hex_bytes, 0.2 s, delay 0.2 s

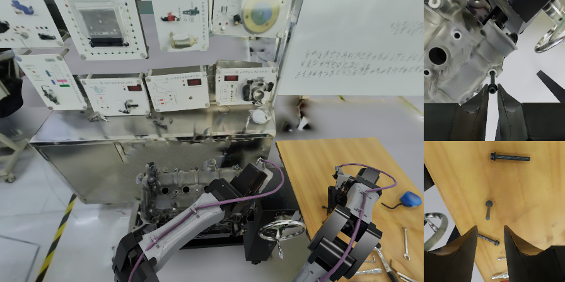R 460 799 381, 7 94 34, 97 1 -22, 31. L 99 681 368, 34 78 52, 73 13 -67, 10. Camera 888, -1 72 70, 100 1 0

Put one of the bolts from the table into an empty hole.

800800800800800800A197F97FD801800800800FFF
